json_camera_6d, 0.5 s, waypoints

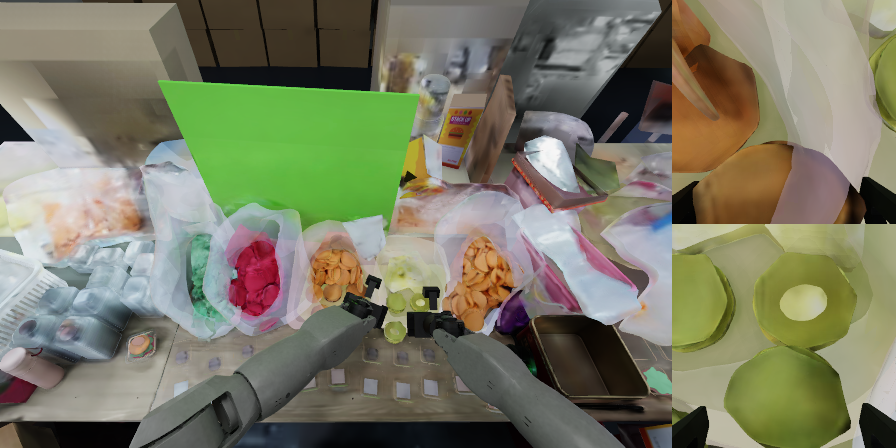R 265 293 918, -3 16 99, 100 1 3, 81. L 93 267 956, 18 18 97, 91 33 -24, 85. Base. Camera 943, 0 -63 -78
{"right": {"position": [0.265, 0.293, 0.918], "rotation": [0.001, -0.987, 0.160, 1.000, 0.006, 0.028], "gripper": 0.081}, "left": {"position": [0.093, 0.267, 0.956], "rotation": [0.364, -0.926, 0.103, 0.913, 0.333, -0.237], "gripper": 0.085}, "base": [0.000, 0.000, 0.000]}

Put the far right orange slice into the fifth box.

{"right": {"position": [0.265, 0.293, 0.918], "rotation": [0.001, -0.987, 0.161, 1.000, 0.006, 0.027], "gripper": 0.081}, "left": {"position": [0.093, 0.269, 0.960], "rotation": [0.364, -0.926, 0.103, 0.913, 0.333, -0.236], "gripper": 0.086}, "base": [0.000, 0.000, 0.000]}
